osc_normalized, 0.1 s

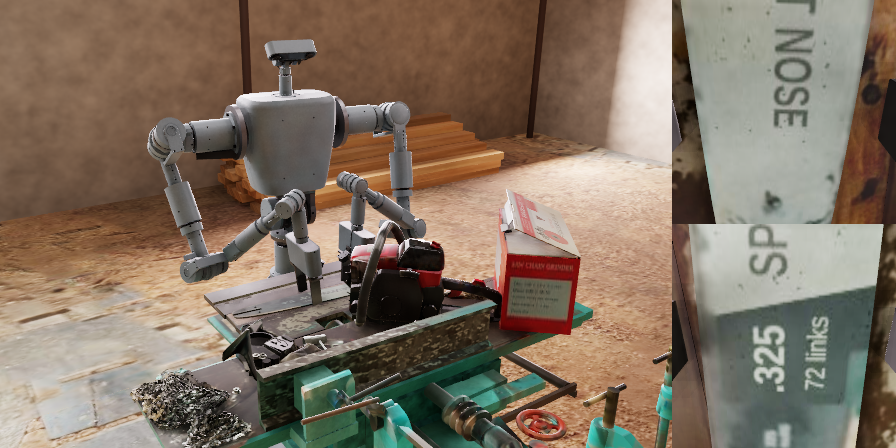R 296 -69 20, -1 13 -99, 100 0 -1, 88. L 295 80 23, 0 -6 -100, -100 -2 1, 88. Camera 1908 -841 891, -83 44 -34, 47 88 0

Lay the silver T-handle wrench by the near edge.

[0.072, -0.035, 0.077, 0.038, -0.006, 0.010, -1.00, 0.002, 0.105, 0.061, 0.085, -0.010, 0.144, -1.00]
